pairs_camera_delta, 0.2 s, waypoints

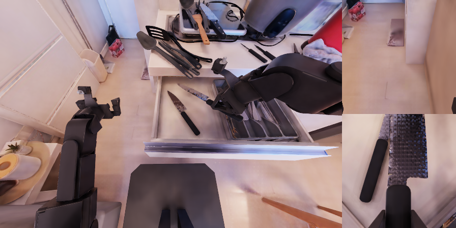R 150 -31 358, -34 24 91, 69 -60 41, 22. L -283 -61 478, -3 -62 79, 100 -1 3, 99. Base. Camera 282, 1 -50 -86

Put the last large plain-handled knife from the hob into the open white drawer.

R: position x=-12 y=+12 z=+21 rotation rx=+0.0 ry=+0.9 rz=+3.8 grip=-22 | L: position x=+0 y=+0 z=+0 | base forward=+0 left=+0 turn_left=+0.0
